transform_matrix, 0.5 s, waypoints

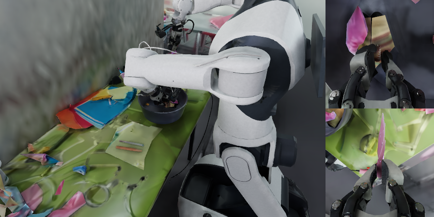R 423 -312 232, 11 21 -97, 73 -67 -7, 8. L 363 -73 34, -24 -48 -85, 0 87 -49, 8. Camera -15 737 729, 33 -70 -64, -90 -43 0
right matrix: 0.670 0.735 0.105 0.423 0.707 -0.675 0.213 -0.312 0.227 -0.068 -0.971 0.232; gripper: 0.008
left matrix: -0.970 0.004 -0.244 0.363 0.123 0.871 -0.475 -0.073 0.211 -0.491 -0.846 0.034; gripper: 0.008

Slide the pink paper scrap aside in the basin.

right matrix: 0.670 0.735 0.105 0.423 0.707 -0.675 0.211 -0.312 0.226 -0.067 -0.972 0.232; gripper: 0.000
left matrix: -0.970 0.001 -0.243 0.364 0.121 0.870 -0.479 -0.073 0.211 -0.494 -0.844 0.052; gripper: 0.000
